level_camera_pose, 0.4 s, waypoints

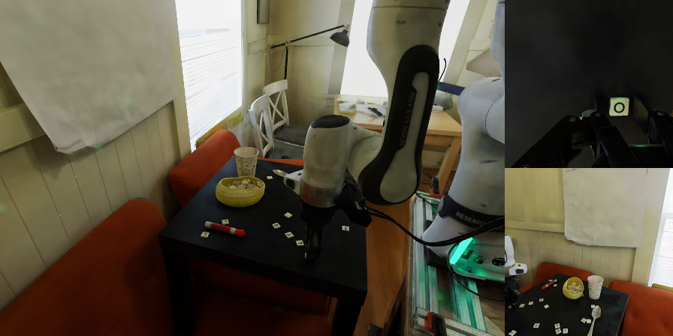R 148 507 503, 0 100 0, -16 0 -99, 34. Camera 520, 0 47 88, 100 -1 0
R537627376500600500484500401034

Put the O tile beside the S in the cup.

R536627376500600500484500401034
